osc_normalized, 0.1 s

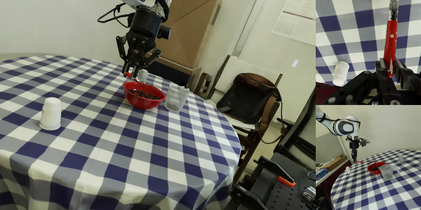R 577 88 144, -15 26 -95, -88 -48 1, 18. Camera 187 495 306, 51 -77 -37, -73 -62 29

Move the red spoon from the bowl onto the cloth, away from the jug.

[0.023, 0.074, -0.023, -0.048, -0.027, 0.002, 1.00]
